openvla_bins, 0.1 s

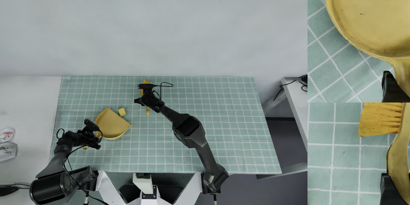R -35 -6 1100, -3 7 100, 100 -2 3, 22. L -301 192 997, 25 16 95, 81 51 -30, 25. Camera 1031, -1 -46 -89

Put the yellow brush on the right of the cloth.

128 130 127 126 120 111 0 128 128 128 128 128 128 32
